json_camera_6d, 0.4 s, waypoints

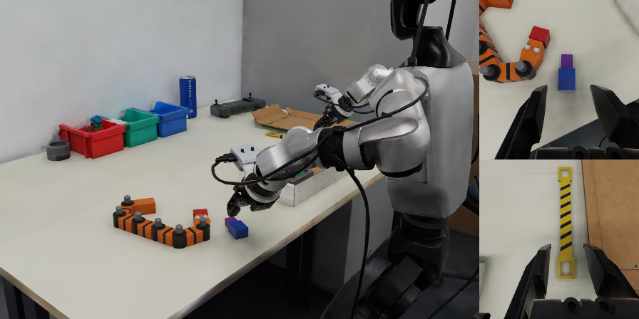R 233 -93 1442, -54 53 66, 62 -28 73, 39. L 8 94 929, -29 48 83, 90 -16 41, 50. Camera 478, 0 -94 -35
{"right": {"position": [0.233, -0.093, 1.442], "rotation": [-0.571, -0.803, 0.173, 0.619, -0.281, 0.734], "gripper": 0.039}, "left": {"position": [0.008, 0.094, 0.929], "rotation": [-0.323, -0.863, 0.388, 0.901, -0.155, 0.405], "gripper": 0.050}}

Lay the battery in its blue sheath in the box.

{"right": {"position": [0.233, -0.093, 1.442], "rotation": [-0.569, -0.804, 0.174, 0.619, -0.280, 0.734], "gripper": 0.039}, "left": {"position": [0.001, 0.133, 0.958], "rotation": [-0.323, -0.862, 0.390, 0.901, -0.153, 0.406], "gripper": 0.050}}
